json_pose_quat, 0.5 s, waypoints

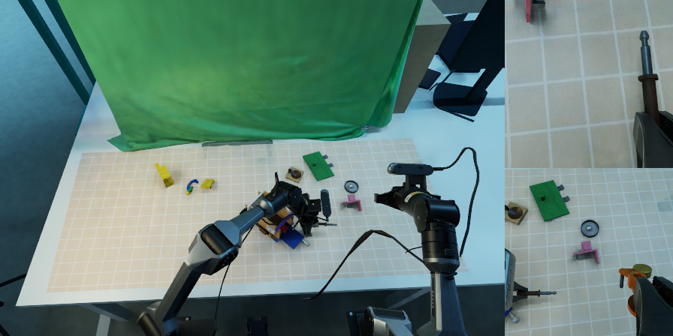R 280 -337 309, 63 -11 -77, -9 -99 6, 6. L 312 -166 59, -4 -48 -87, -100 7 1, 8. Camera -112 33 1027, 56 0 -83, -2 -100 -2
{"right": {"position": [0.280, -0.337, 0.309], "rotation": [0.045, 0.940, -0.031, 0.338], "gripper": 0.006}, "left": {"position": [0.312, -0.166, 0.059], "rotation": [0.185, 0.661, -0.708, 0.169], "gripper": 0.008}}

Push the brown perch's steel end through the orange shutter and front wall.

{"right": {"position": [0.296, -0.268, 0.332], "rotation": [0.064, 0.906, 0.225, 0.351], "gripper": 0.000}, "left": {"position": [0.318, -0.067, 0.177], "rotation": [0.224, 0.731, -0.618, 0.183], "gripper": 0.000}}
